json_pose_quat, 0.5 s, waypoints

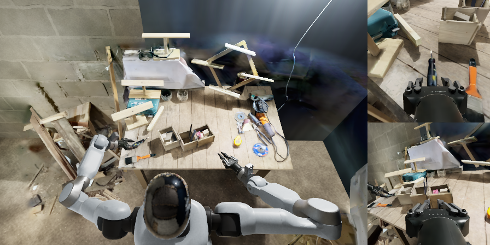R 427 -272 190, 79 52 -32, 48 -85 -21, 21. L 584 310 22, 38 -55 -74, -83 -56 -1, 53. Camera -146 -48 1369, 56 0 -83, 0 -100 0
{"right": {"position": [0.427, -0.272, 0.190], "rotation": [0.230, -0.798, -0.145, -0.538], "gripper": 0.021}, "left": {"position": [0.584, 0.310, 0.022], "rotation": [0.166, 0.824, -0.436, 0.321], "gripper": 0.053}}

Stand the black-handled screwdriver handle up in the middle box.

{"left": {"position": [0.583, 0.310, 0.018], "rotation": [0.165, 0.826, -0.434, 0.319], "gripper": 0.012}}
